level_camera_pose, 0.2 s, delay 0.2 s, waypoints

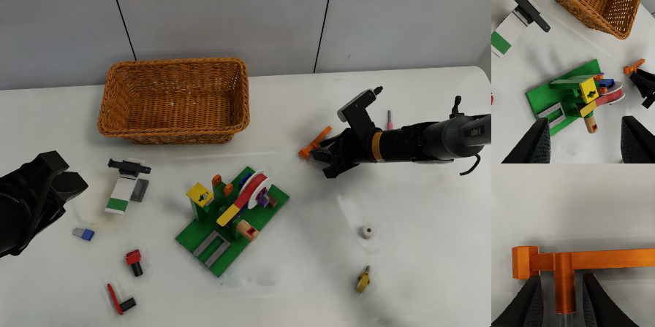R 155 663 436, -62 68 39, 63 15 76, 23. L -204 387 194, 27 72 64, 70 -60 38, 40. Camera 684, 0 85 52, 100 0 0
R539666359438568539563515576023 L449597298527572564570440538040

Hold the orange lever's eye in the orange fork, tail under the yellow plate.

R539666359439569539564514576022 L449597298527573563571440538040
